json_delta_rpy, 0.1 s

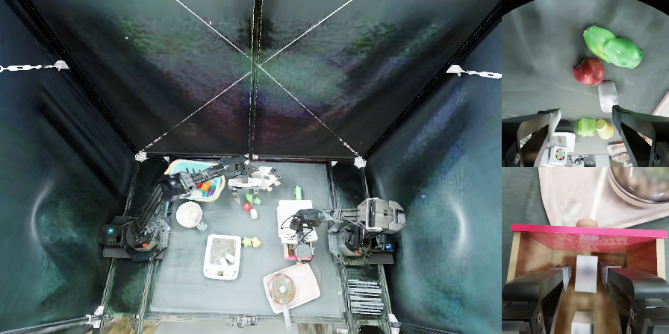R -52 -220 48, -52 -9 -85, -10 99 -5, 30. L 168 19 80, -50 -5 -86, 3 -100 4, 57. Camera -208 12 1220, 44 -1 -90, 2 -100 2

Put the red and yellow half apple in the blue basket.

{"right": {"grip": 0.51}, "left": {"position": {"x": -0.3, "y": -1.7, "z": -14.6}, "grip": 0.98}}
